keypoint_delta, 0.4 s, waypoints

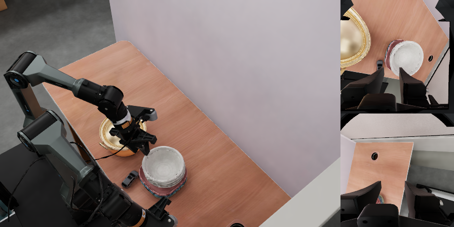R -30 937 309, 45 89 1, -62 32 -71, 59. L -97 936 573, 30 94 -15, 85 -34 -41, 39. Camera 1086, 0 79 61, 100 0 0

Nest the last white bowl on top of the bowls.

R500500500503498503497501497 L487462506521491493484507510
